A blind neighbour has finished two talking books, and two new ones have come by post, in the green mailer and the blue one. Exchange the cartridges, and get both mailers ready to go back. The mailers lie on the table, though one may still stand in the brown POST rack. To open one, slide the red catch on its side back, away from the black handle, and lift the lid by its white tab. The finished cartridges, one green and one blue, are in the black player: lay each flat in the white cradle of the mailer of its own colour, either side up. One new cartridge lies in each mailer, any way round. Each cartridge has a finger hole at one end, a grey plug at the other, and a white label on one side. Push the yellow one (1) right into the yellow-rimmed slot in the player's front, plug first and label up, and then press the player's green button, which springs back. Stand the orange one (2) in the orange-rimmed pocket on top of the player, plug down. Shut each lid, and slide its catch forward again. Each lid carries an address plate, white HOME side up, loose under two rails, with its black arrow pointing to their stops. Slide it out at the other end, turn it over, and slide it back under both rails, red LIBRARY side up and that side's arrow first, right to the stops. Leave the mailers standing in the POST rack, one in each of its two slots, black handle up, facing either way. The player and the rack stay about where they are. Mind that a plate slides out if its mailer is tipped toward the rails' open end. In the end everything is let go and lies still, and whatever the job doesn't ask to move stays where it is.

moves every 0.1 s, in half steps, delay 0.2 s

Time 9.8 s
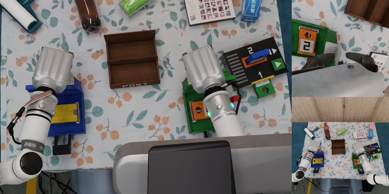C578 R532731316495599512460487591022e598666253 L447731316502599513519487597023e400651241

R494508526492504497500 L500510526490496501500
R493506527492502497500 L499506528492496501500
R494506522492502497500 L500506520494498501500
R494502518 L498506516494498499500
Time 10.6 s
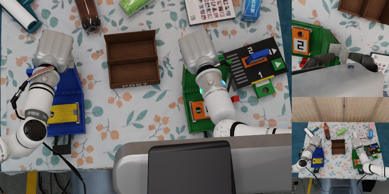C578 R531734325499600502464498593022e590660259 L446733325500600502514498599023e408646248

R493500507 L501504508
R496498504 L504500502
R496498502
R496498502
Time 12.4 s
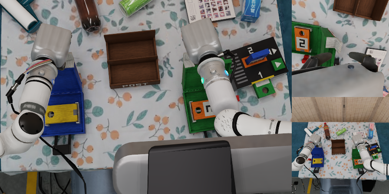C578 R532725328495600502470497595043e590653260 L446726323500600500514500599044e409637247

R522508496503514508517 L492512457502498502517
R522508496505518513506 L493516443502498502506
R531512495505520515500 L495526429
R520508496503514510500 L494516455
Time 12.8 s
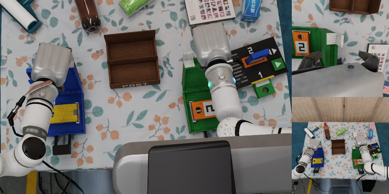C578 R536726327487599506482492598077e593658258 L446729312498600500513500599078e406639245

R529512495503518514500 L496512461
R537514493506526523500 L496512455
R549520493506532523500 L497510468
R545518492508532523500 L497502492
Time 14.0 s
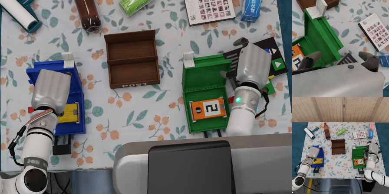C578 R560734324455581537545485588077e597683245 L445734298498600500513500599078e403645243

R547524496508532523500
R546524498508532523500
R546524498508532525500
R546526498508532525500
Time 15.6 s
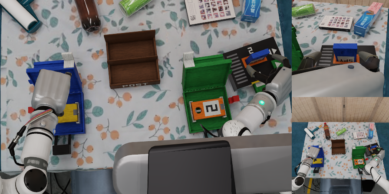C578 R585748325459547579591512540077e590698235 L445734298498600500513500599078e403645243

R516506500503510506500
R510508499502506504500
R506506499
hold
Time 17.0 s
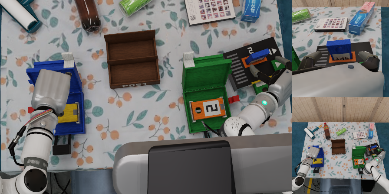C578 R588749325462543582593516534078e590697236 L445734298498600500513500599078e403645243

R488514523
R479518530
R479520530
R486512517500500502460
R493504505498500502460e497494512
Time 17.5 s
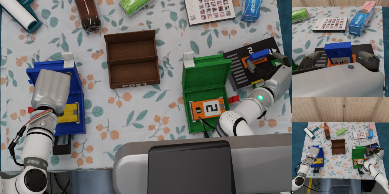C578 R586752329463543582593515534078e586698239 L445734298498600500513500599078e403645243

R498500500500500500460e501492508
R498500500500500500460
R500500500500500500460
R500500500500500500460
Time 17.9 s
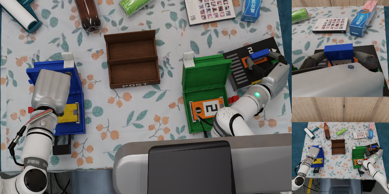C578 R585753331462543582593516534054e585697241 L445734298498600500513500599078e403645243

R500476500
R500450500
R500438502
R500440500
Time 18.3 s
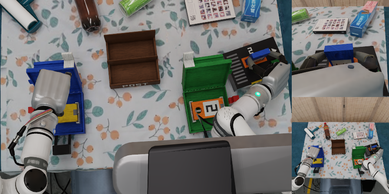C578 R585750331462544582593516534054e586696242 L445734298498600500512500599078e403645243

R500450500
R500460500
R495478493500496496490
R491490489503492492490
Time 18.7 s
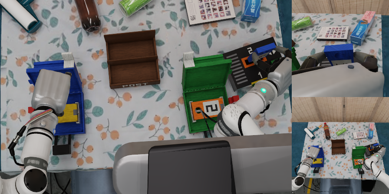C578 R585738330463544582593516534054e589692243 L445734298498600500512500599078e403645243

R480498474506486480490
R471500463507480471490
R462506456507476469490
R464504456509476471490
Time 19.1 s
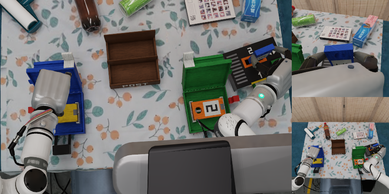C578 R582737327461545580591505541054e590693242 L445734298498600500512500599079e403645243

R464504456507478471490
R466502457507478469490
R466502457507476469490
R470504459509476469490
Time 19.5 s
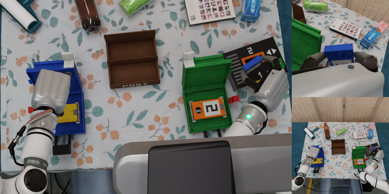C578 R574737319458550576581483556054e590696238 L445734298498600500512500599079e403645243

R473504463509476471490
R475504464507474471490
R479504466507474471490
R481504470507474471490e516504477
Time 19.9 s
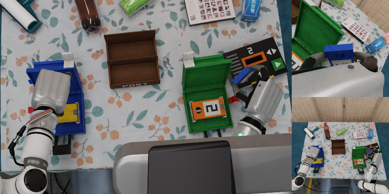C578 R568738311456555571564463567054e590698236 L445734298498600500512500599079e403645243

R483504472507472473490e521500474
R485506472506470474490
R486506475507470473490
R486506475507472473490
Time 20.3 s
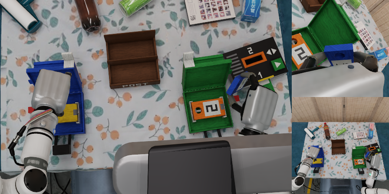C578 R563738304454561565537447576054e593698232 L445734298498600500512500599079e403645243

R486506475506472474490
R488504475506470474490e525486486
R488504477505470472490e527484487
R488506475505472472490
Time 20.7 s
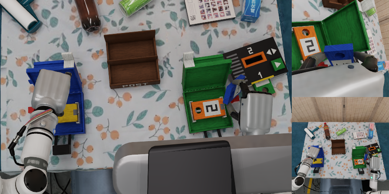C578 R560739300453566559513440579054e596696232 L445734298498600500512500599079e403645243

R488506475507470473490
R488506477507470473490
R486504479507470473490
R484504476504470474490
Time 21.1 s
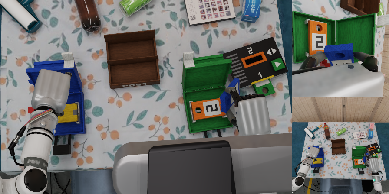C578 R557740295455573552485437576054e600692231 L445734298498600500512500599079e403645243

R486506477504470474490
R486504477507470473490e515474509
R484504476507470473490e515472511
R486506477504470474490
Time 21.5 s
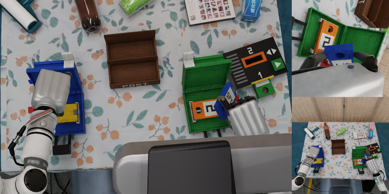C578 R554741290459579546457439567054e602688234 L445734298498600500512500599079e403645243

R486506479504470474490
R486504479507470473490
R486504477507470473490
R484504474504470474490
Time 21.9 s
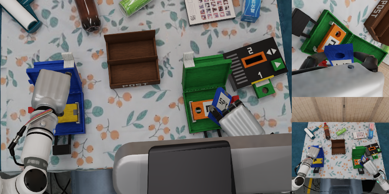C578 R550742285466584542433447552054e604682238 L445734298498600500512500599079e403645243

R491502485501484486490
R493502489501486488490
R491504485504482484490
R491502485504482484490
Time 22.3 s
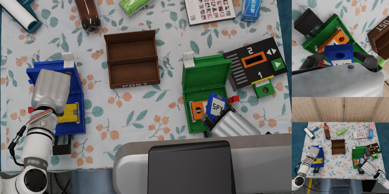C578 R548743282472587540418457538054e603676243 L445734298498600500512500599079e403645243

R495502489501490490490
R495502491501490492490
R493502489501486488490
R493502489501486486490
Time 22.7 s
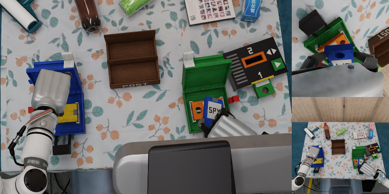C578 R546744279477589539411464528054e602672246 L445734298498600500512500599079e403645243

R493502489501488488490
R497500494501492494490
hold
hold
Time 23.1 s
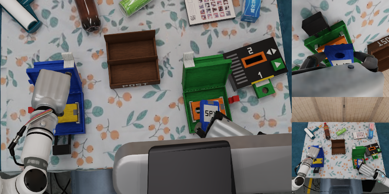C578 R545744277480590539407471520054e601669249 L445734298498600500512500599079e403645243

hold
R479514512501494492490
R456528524503486486490
R443532529505482484490
R445532529505482484490
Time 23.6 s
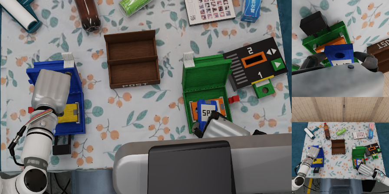C578 R542746279482591538405475516054e599668251 L445734298498600500512500599079e403645243

R445532529505484484490
R443534529505484484490
R443534529504484484490
R445532531504484484490
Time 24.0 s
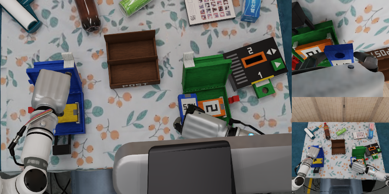C578 R530754285489591540401487502054e589668259 L445734298498600500512500599079e403645243

R445532531505482484490
R443532529505482484490
R458526520505488488490
R473518513503492492490
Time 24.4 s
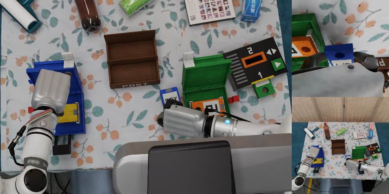C578 R520760290493591541400497491054e580669263 L445734298498600500512500599079e403645243

R487530507
R494542503
R500540496
R500526496
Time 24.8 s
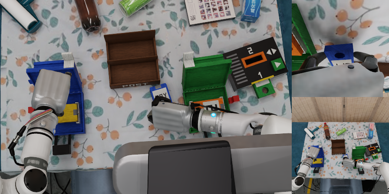C578 R515766294496590543401502486054e573672264 L445734298498600500512500599079e403645243

R500512500500500500533
R500504498500500500533
R500500498500500500521
R500500498500500500506
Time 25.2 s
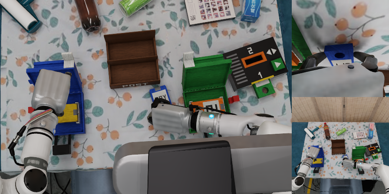C578 R515769293496590543401502485064e573677262 L445734298498600500512500599079e403645243

hold
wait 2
R501474488
R502448474
R504454482498506502500
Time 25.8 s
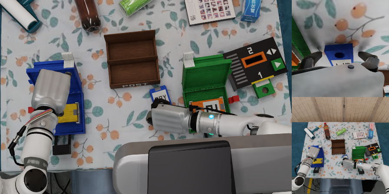C578 R515768292496590544401503485075e574674263 L445734298498600500512500599079e403645243

R509474495498512500500
R516486504500524498505
R520490506498536500505
R524492504496542500500
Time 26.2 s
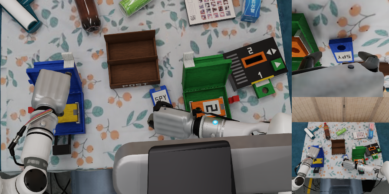C578 R516761290499590544400503491076e577667264 L445734298498600500512500599079e403645243

R524492504496540500500
R522492504494540499500
R522494504496540500500
R522492502496540502500e526520482
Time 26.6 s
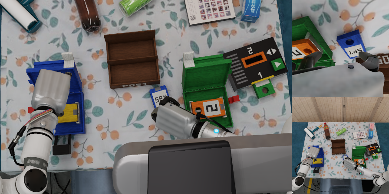C578 R521759291512590543402504519077e582666262 L445734298498600500512500599079e403645243

R522492502496542502500e520524482
R520492504496542502500
R518492504496540502500
R520492506498540502500
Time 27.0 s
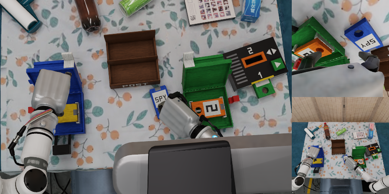C578 R526757293524590537411505546077e586670260 L445734298498600500512500599079e403645243

R520492504498540502500
R520492504496540500500
R518492504498540500500
R508496503500524502500
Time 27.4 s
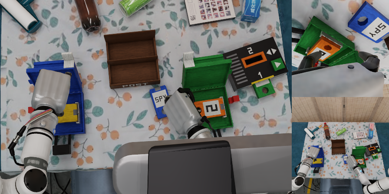C578 R531755295536590526430507572077e584677258 L445734298498600500512500599079e403645243

R506496501498520502500
R514496503498524500500
R510494503500524502500
R504496502500514500500
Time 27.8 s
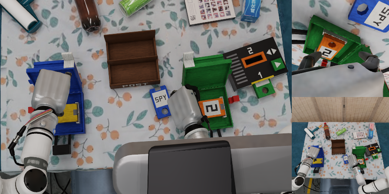C578 R534754295540590518445508583077e581682257 L445734298498600500512500599079e403645243

R508496503500514500500
R510496505500518500500
R512496505500522500500
R508496505500516500500
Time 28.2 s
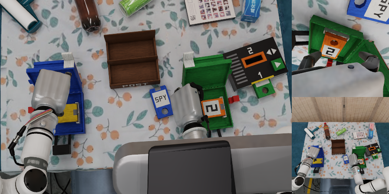C578 R536753296541590514454508588077e578684256 L445734298498600500512500599079e403645243

R502498502500508500500
hold
hold
hold
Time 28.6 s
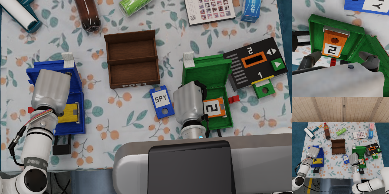C578 R537753296542590510462508592077e575687255 L445734298498600500512500599079e403645243

hold
R503510494500510498500
R507522489500522498500
R507528485498526500500
R507528487498526500500
R511530491500516500500
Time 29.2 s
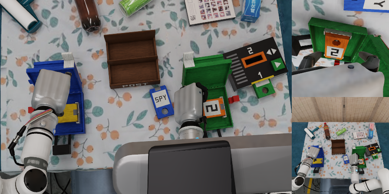C578 R538756295544590504474508596077e572691253 L445734298498600500512500599079e403645243

R513532495500506500500
R516532498e498502498
R514532499e498500500
R510520501500498498460
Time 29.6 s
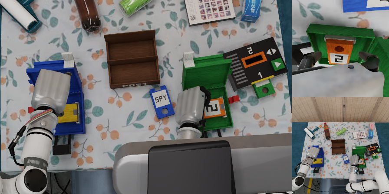C578 R540762294544590501481508598077e568695251 L445734298498600500512500599079e403645243

R504506500500500500460
R500502498500500500460
R500502498500500500460
R500502500500500500460
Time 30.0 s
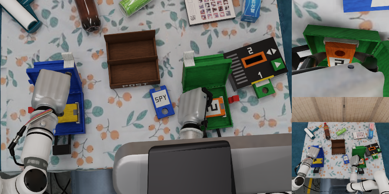C578 R542765294545589501481508598054e568695251 L445734298498600500512500599079e403645243

R500502500498500500460
R500480498
R498458498
R498446502
